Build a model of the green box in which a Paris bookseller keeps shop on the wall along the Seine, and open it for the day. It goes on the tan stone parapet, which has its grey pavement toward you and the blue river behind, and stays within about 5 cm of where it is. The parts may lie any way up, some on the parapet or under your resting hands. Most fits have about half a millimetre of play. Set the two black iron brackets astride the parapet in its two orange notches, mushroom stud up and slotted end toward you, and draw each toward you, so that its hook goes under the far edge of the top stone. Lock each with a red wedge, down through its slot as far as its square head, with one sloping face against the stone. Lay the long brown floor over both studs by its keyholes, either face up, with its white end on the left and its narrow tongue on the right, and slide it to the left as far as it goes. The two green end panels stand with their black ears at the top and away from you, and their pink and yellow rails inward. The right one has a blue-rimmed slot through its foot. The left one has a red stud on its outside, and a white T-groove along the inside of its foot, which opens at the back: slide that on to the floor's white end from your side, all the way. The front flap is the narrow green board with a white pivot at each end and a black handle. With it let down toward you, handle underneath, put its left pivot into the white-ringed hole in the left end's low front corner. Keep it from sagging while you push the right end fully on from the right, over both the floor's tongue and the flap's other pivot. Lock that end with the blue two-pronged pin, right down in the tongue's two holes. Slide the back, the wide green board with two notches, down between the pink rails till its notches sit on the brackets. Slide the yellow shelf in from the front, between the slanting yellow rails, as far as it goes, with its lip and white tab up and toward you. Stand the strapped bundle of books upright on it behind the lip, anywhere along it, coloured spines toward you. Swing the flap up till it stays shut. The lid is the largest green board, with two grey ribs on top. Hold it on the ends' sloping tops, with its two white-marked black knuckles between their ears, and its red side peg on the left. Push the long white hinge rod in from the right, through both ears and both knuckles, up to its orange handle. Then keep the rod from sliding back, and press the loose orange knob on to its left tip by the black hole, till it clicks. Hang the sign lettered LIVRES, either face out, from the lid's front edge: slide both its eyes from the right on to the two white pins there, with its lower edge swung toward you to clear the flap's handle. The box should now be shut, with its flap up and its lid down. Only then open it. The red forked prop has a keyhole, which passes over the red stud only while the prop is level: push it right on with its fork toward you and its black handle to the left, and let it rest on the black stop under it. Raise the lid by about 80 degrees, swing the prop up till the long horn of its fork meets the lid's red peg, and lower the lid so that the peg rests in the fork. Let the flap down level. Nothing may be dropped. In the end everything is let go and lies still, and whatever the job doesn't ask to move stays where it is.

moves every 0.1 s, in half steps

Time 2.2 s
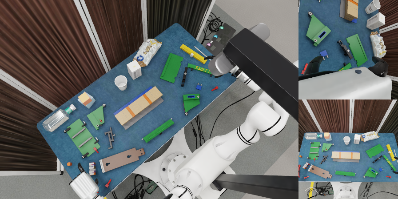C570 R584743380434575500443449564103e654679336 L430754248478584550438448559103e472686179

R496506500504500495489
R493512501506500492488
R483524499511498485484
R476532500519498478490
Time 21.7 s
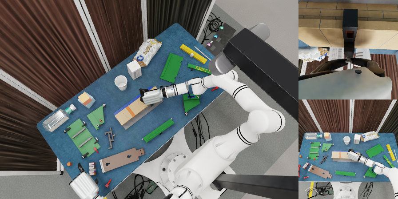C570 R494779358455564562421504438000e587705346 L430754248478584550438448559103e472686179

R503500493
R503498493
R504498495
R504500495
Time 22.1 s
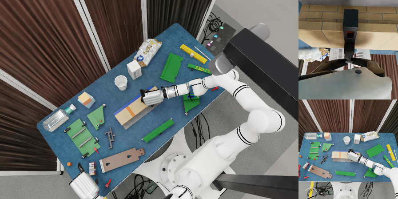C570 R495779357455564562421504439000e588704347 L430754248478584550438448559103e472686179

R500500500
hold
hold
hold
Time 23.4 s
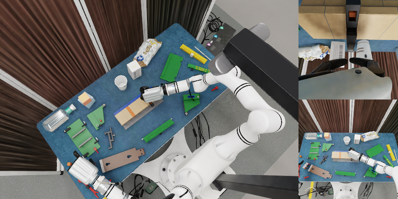C570 R495773359455567559421502439003e589698349 L424749267464574557431438537075e470701188

R517452501484500501511 L492490572520478496491
R526440501475500501511 L491494574520474494490
R521452503482500500507 L497496556517482493500
R525454503480498499512 L499504548513482491490
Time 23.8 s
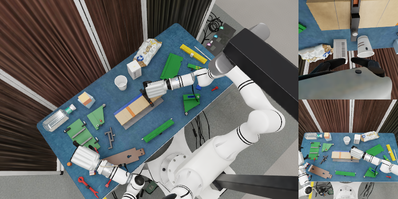C570 R498764360455573551421494439011e592690352 L423748279458569559425437521064e471712199

R532446498471498500512 L496512549514476489489
R524450505481500502508 L502512547514482489500
R526454501479500501512 L504522537511480485494
R535448501473500500512 L505532536510476483493
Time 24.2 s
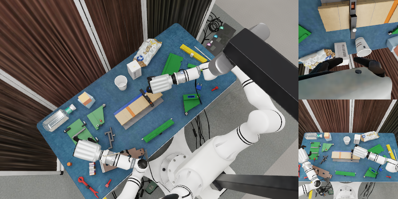C570 R505753359455583534421481442024e597681354 L422751288454568558418443502047e475722212

R528452507482500500508 L510528534510484485500
R527454504480498499505 L512534526504484482500
R533446500471498500505 L514546522503478479500
R524452505481500502500 L518538522504484482500
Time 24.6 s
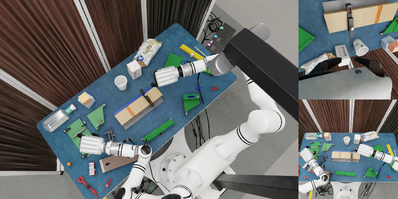C570 R511743360455587519421471445028e601674355 L425759293456571555412454489045e481727224

R528454507481500502500 L523544513501486479500e511502547
R535446501471500500500 L525554508499484475500e509498551
R527452508482500500500 L524546509497488479500
R526456506482500500500 L527544504497490479500
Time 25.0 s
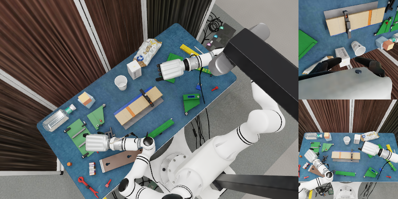C570 R517733360455589504422462451028e605669354 L429768295462578550407467482045e483728232

R532450502473500500500 L533552496494488475500
R526454506479500501500 L532548498495490478500e506496529
R524460505484500501500 L537546493492492479500e499490526
R528456502480500499500 L542548487489494477500
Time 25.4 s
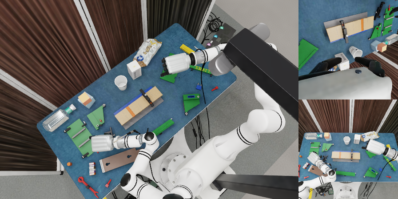C570 R522724360455589488422455458028e608665354 L436778294473586544405482477045e485728237

R524458505482502500500 L538542485491494478500
R515472505488500501500 L539540488492494479500
R510484503493500501500 L539536488492496480500e497492516
R507488503496500500500 L536532489493498483500e492488516
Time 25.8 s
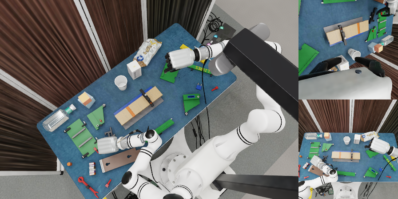C570 R525719361455587481422451462028e610663353 L444786291485591538404494474045e486728239

R506490501 L523522489492500489500
R504494502 L516520494495498493500
L514520498496498494500
L513518500e495488515
